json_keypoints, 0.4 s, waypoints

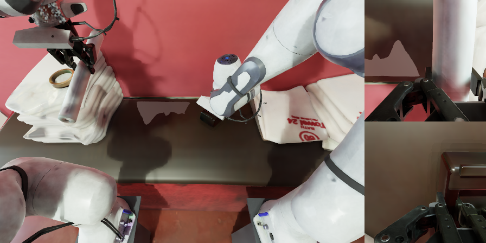R 451 -137 66, 10 -9 -99, 68 73 0, 15. L 385 380 379, 8 0 -100, 0 100 0, 49. Camera -117 28 728, 63 3 -78, 2 -100 -2
{"right": {"points": [438.5, -125.5, 184.4, 438.9, -149.7, 65.5, 463.1, -123.8, 65.6]}, "left": {"points": [376.1, 380.5, 498.4, 385.2, 414.3, 378.6, 385.3, 345.5, 378.9]}}

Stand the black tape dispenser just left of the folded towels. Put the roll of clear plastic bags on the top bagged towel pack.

{"right": {"points": [467.4, -122.9, 191.7, 470.8, -145.9, 73.6, 487.3, -134.4, 73.5]}, "left": {"points": [397.8, 440.7, 508.6, 404.9, 454.4, 388.8, 403.2, 426.2, 388.8]}}
